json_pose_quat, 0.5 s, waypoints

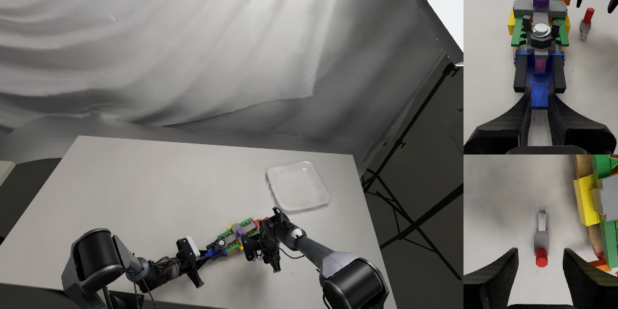R 219 -152 55, 0 1 -100, 95 32 1, 49. L 192 53 33, 48 -65 -58, -80 -60 0, 18. Camera -70 -37 919, 64 3 -77, 9 -100 3
{"right": {"position": [0.219, -0.152, 0.055], "rotation": [0.004, -0.583, -0.812, -0.006], "gripper": 0.049}, "left": {"position": [0.192, 0.053, 0.033], "rotation": [0.204, 0.795, -0.400, 0.407], "gripper": 0.018}}

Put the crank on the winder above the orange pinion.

{"right": {"position": [0.221, -0.153, 0.056], "rotation": [0.002, -0.585, -0.811, -0.008], "gripper": 0.050}, "left": {"position": [0.192, 0.052, 0.033], "rotation": [0.205, 0.796, -0.398, 0.407], "gripper": 0.004}}
